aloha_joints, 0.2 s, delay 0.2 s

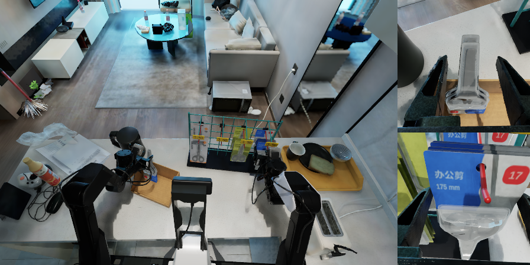R joints 4 106 -33 -80 -7 0, 484 -316 269, 98 -5 -18, -5 -100 0, 83. L joints -7 101 -37 -53 -8 8, 456 254 212, 84 -27 -48, -30 -95 0, 47. Camera -43 -19 1051, 62 2 -79, 6 -100 1
[-0.119, 1.762, -0.638, -0.917, -0.142, 0.142, 0.46, 0.074, 1.845, -0.580, -1.402, -0.124, 0.002, 0.83]

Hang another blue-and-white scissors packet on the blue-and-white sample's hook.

[-0.122, 1.761, -0.641, -0.919, -0.139, 0.137, 0.47, 0.074, 1.848, -0.580, -1.399, -0.126, 0.006, 0.42]
